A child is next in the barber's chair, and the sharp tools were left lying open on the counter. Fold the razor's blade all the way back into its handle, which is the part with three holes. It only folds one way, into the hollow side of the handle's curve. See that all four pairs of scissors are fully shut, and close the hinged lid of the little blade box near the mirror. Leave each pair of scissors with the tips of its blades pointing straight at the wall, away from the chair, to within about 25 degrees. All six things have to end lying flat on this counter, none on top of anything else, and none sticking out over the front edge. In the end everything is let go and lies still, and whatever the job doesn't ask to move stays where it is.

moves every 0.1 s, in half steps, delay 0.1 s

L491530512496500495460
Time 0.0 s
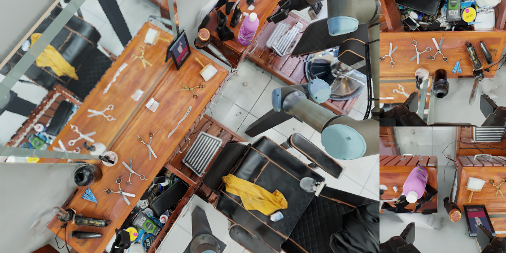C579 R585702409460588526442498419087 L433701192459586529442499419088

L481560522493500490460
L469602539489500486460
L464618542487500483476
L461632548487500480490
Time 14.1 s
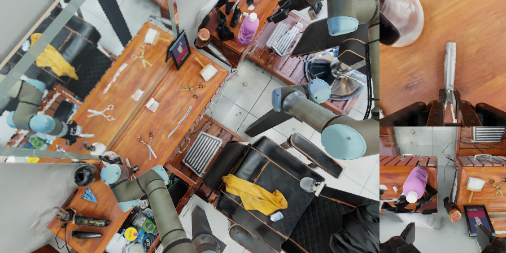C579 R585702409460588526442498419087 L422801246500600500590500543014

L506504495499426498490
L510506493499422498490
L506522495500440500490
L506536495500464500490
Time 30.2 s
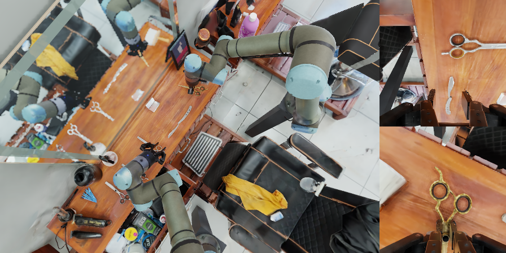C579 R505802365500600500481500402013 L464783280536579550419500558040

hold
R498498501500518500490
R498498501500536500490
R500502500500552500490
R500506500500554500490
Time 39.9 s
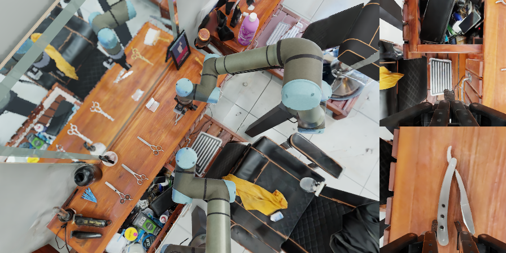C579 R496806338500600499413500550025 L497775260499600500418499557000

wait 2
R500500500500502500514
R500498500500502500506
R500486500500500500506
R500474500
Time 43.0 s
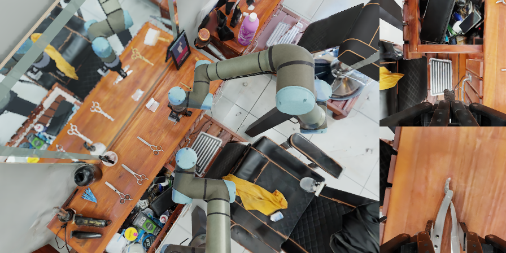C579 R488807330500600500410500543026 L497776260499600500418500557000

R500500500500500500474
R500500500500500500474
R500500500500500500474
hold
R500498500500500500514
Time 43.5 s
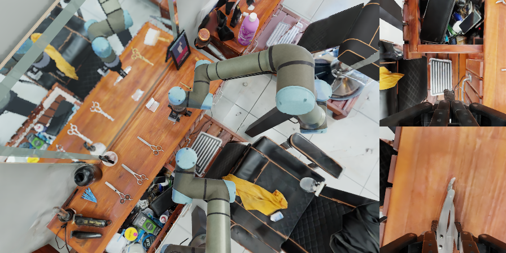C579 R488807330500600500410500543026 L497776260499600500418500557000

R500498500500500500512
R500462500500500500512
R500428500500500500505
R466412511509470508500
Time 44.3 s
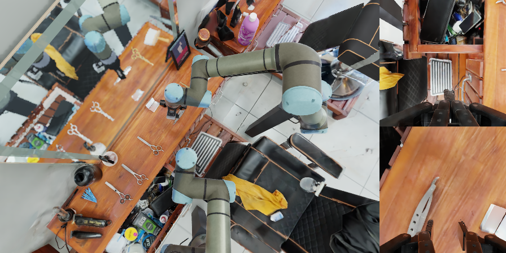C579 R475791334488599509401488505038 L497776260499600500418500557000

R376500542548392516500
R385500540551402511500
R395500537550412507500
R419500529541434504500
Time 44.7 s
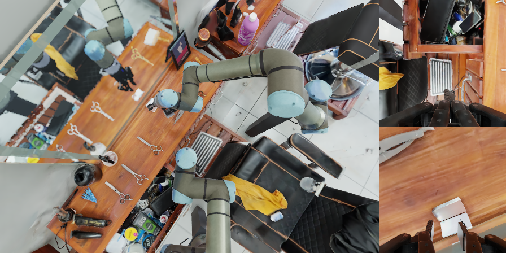C579 R453791342468592523422488439038 L497776260499600500418500557000

R437502520532448503500
R469502511517474499500
R486502505507490500500
hold
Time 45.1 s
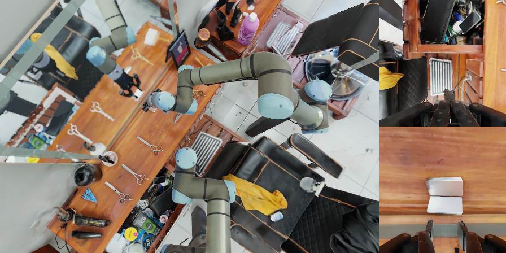C579 R443790345459587529443500418038 L497776260499600500418500557000

hold
hold
hold
hold
hold
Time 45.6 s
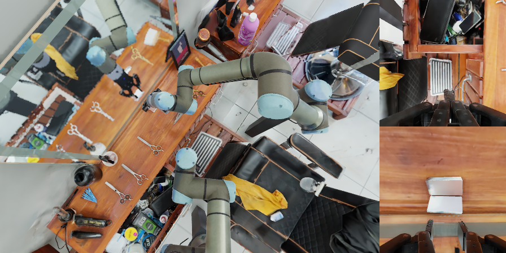C579 R443790345459587529442500418038 L497776260499600500418500557000

hold
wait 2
R487516510492500486462
R473534518482500473462
R475540517485500477463
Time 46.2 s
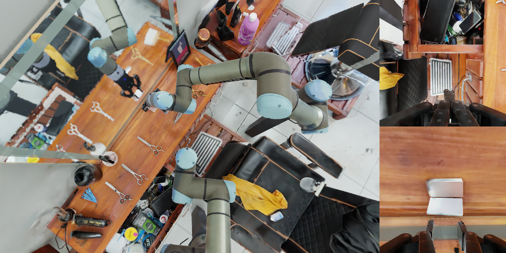C579 R442792346463589526442500418027 L497776260499600500418500557000

R490542507493500490481
R500524500
R500512500
R508492494
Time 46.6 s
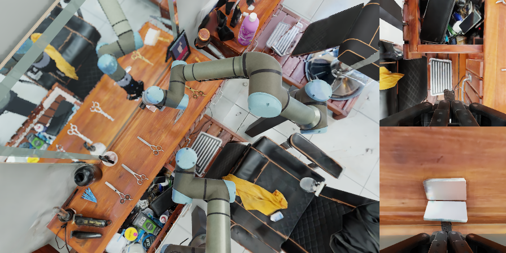C579 R440799347470593522442500418000 L497776260499600500418500557001

R519486488
R527484482
R528486481
R528494481
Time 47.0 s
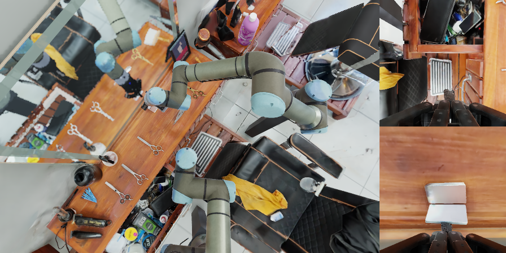C579 R444798345470593522442500418000 L497776260499600500418500557000

R530500480
R527508482
R523514485
R516518488
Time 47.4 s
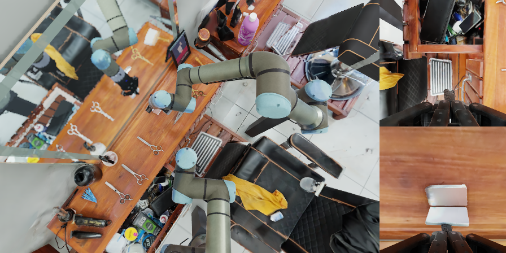C579 R449799342470593522442500418000 L497776260499600500418500557001

R511520491
R504510495
R503506498
hold
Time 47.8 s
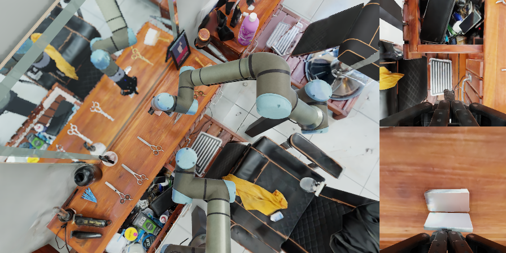C579 R451802341470593522442500418000 L497776260499600500418500557000

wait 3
R499500498
hold
R498502501
R498504501
R498504501
R500504500
R500504500
R500506500
R500508500
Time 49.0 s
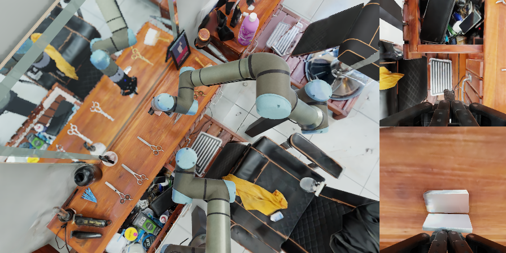C579 R451803341470593522442500418000 L497776260499600500418500557000

R500508500
R501506502
R500506500
R500506500
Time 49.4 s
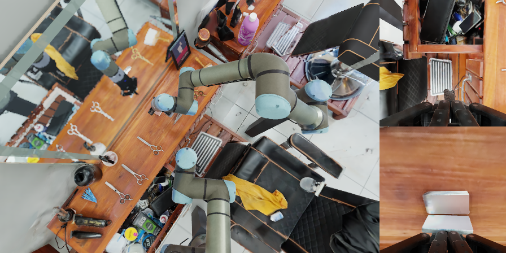C579 R451803341470593522442500418000 L497776260499600500418500557000

R500506500
R500504500
R500504500
R500506500
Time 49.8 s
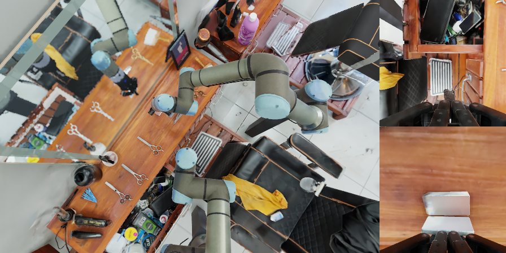C579 R451804341470593522442500418000 L497776260499600500418500557001

R500506500
R500500500
hold
R500498500
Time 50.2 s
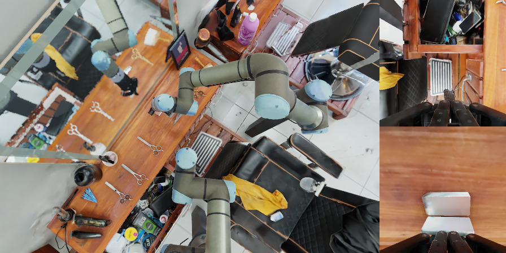C579 R450804341470593522442500418000 L497776260499600500418500557001

R500496500
R500494500
R500496500
R500496500
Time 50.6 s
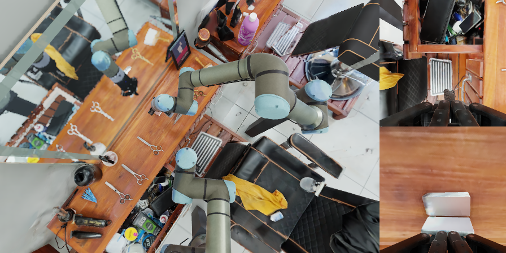C579 R451804341470593522442500418000 L497776260499600500418500557001

R499480498502500506500
R496466498504500509500
R498458497513500520500
R500460497519500528500
R508470494519500528500
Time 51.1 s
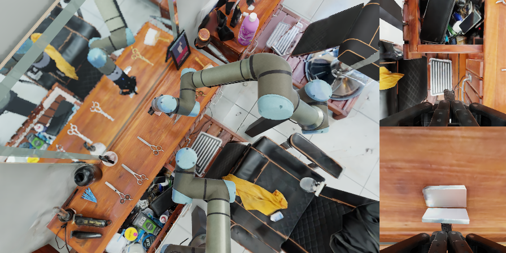C579 R450799340462589526442500418000 L497776260499600500418500557001

R509480496515500519500
R512494493506500508500
R514498492
R516500491
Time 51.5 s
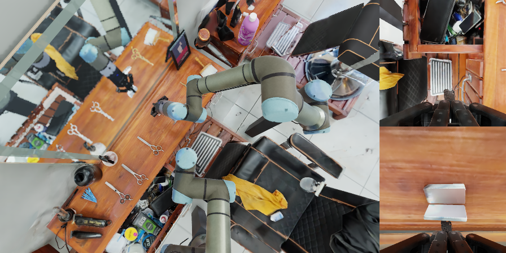C579 R452796339453582533442500418000 L497776260499600500418500557001

R516502488
R514504489
R514504489
R514506492
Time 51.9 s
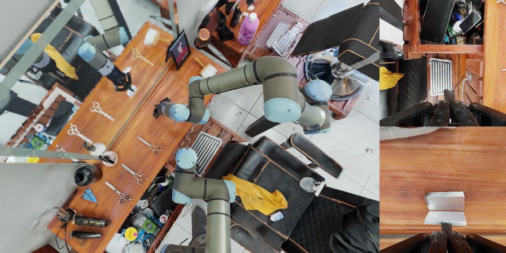C579 R454797337453582533442500418000 L497776260499600500418500557001

R514508492
R512510493
R511512491
R510514493
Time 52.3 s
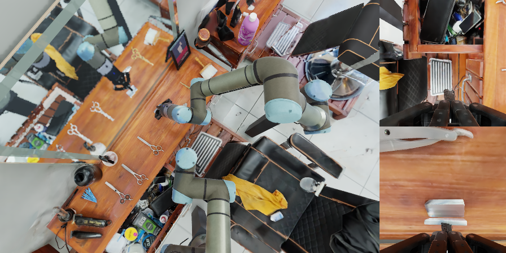C579 R457798336453582533442500418000 L497776260499600500418500557001

R508516494
R506512498
R504508499
hold
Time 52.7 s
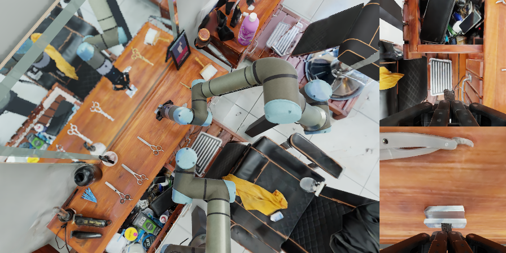C579 R458800335453582533442499418000 L497776260499600500418500557001

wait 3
R500504500
R500504500
R500504500
R500502500
R500504500
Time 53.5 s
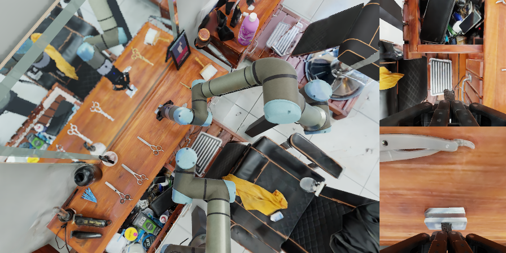C579 R458801335453582533442500418000 L497776260499600500418500557001

R500506500
R500506500
R500504500
R500504500
R500504500
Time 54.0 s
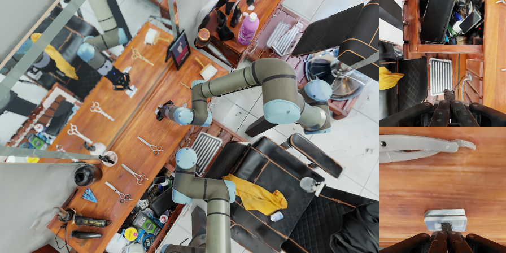C579 R458802335453582533442500418000 L497776260499600500418500557001

R500504500
R500504500
R500504500
R500500500
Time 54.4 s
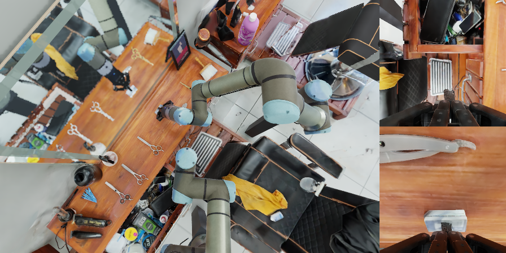C579 R458802335453582533442499418000 L497776260499600500418500557001

hold
R500498500
R500496500
R500494500
R500492500
R500494500
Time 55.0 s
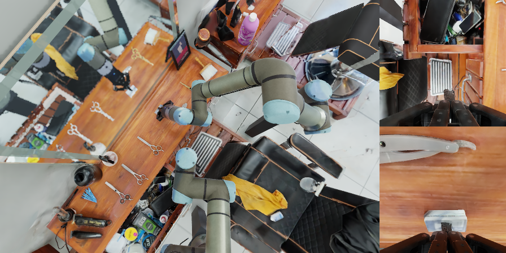C579 R458802335453582533442500418000 L497776260499600500418500557001

R499494498
R499496498
R497494500
R498496501
R498496501
hold
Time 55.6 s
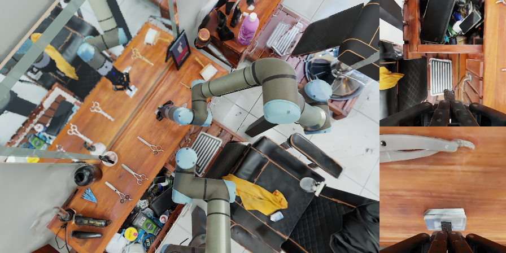C579 R458802335453582533442500418000 L497776260499600500418500557001

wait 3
R495500504
R490502507
R484504509
R490508507
R492508506
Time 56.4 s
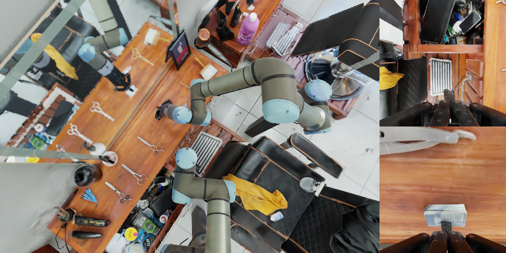C579 R456801336453582533442499418000 L497776260499600500418500557001

R492508506
R490508507
R492508506
R494508505
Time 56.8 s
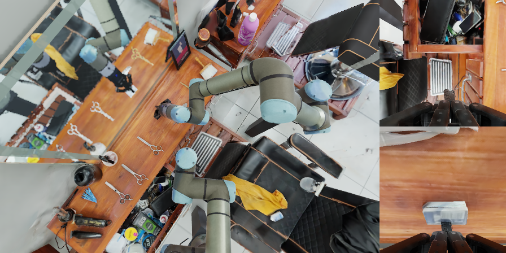C579 R454802338453582533442499418000 L497776260499600500418500557001

R494510505
R494510505
R495508504
R497508502
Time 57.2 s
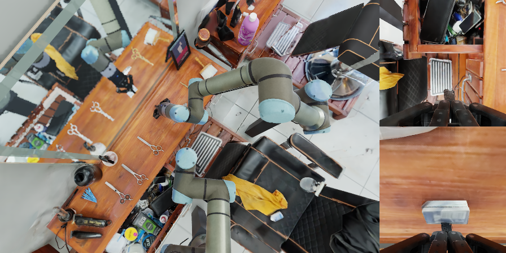C579 R453802338453582533442499418000 L497776260499600500418500557001

R497506502
R497506502
R497506502
R497508502
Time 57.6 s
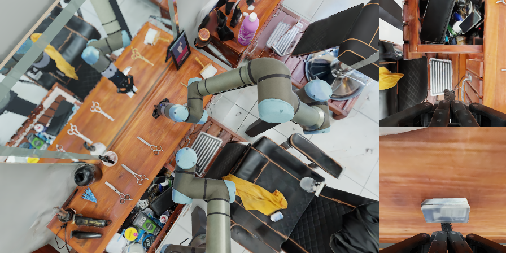C579 R452803339453582533442499418000 L497776260499600500418500557001

R495508504
R495508504
R495508504
R495508504
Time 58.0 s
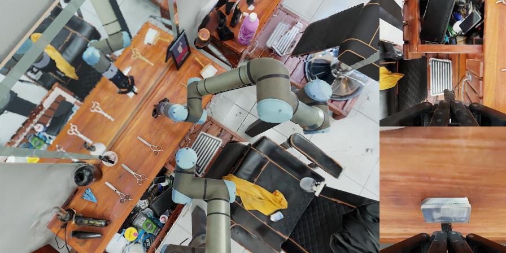C579 R452803339453582533442499418000 L497776260499600500418500557001

R495510504
R497510502
R498508501
R498506501
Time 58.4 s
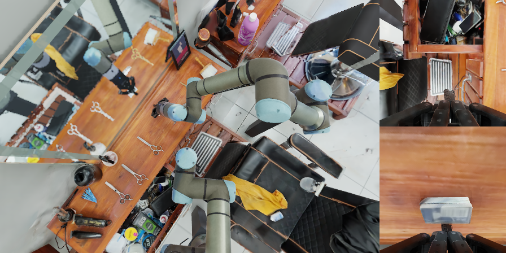C579 R451804340453582533442499418000 L497776260499600500418500557001

R500506500
R500508500
R500506500
R500500500
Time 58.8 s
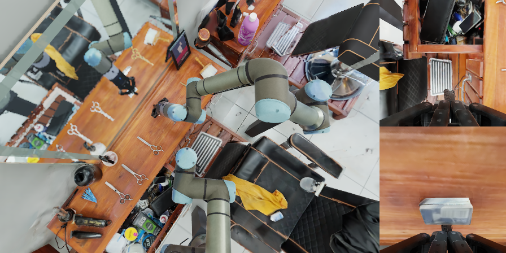C579 R451805340453582533442499418000 L497776260499600500418500557001

R500500500
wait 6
R496486501499500498500
R494474502499500496500
R497462500494500489500
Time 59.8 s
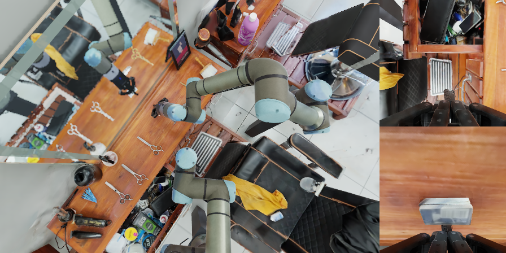C579 R450804340453582533442500418000 L497776260499600500418500557001

R503460498491500484500
R523468485484500479500
R542482473482500476500
R561496461479500473500
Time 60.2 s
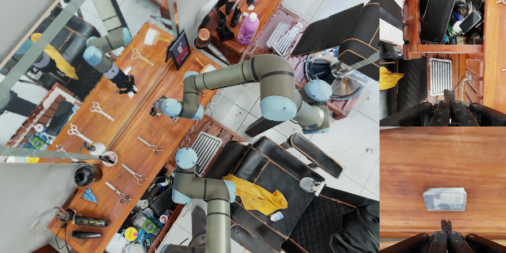C579 R452798338462589527443500418000 L497776260499600500418500557001

R567504459480500470500
R559512462482500473500
R550518470486500478500
R527526482490502487500
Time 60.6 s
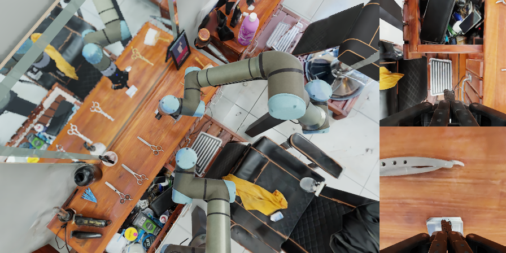C579 R464800331480597514443500418000 L497776260499600500418500557001

R514534492494502492500
R503534500
R498530504
R484514509
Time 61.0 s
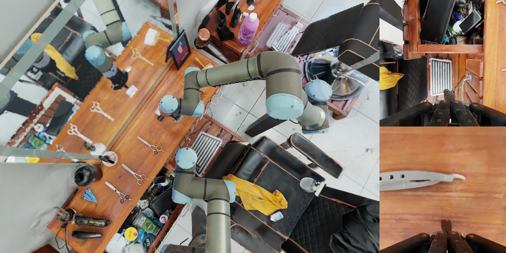C579 R466804330483598512442500418000 L497776260499600500418500557001

R478508514
R470502520
R471504522
R469504521
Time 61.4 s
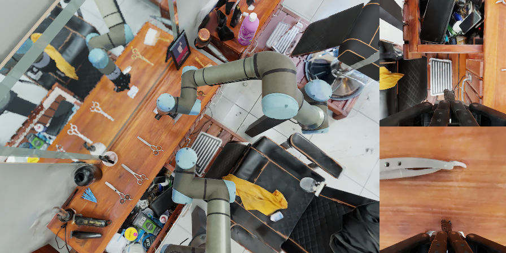C579 R461805333483598512442500418000 L497776260499600500418500557001

R470504520
R481504512
R494504505
R503504500
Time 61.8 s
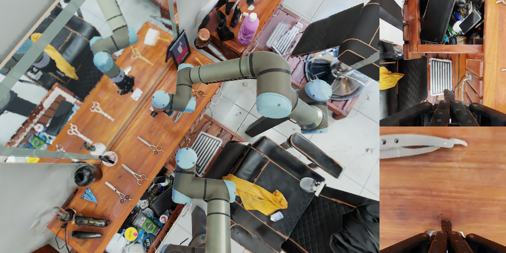C579 R457805336483598512442500418000 L497776260499600500418500557001

R502504499
R502504499
R502504499
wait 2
R527478489501500502540 L500500500500500500540
R551454478502500503540 L500500500500500500540
R587418479506500508540 L500500500500500500540
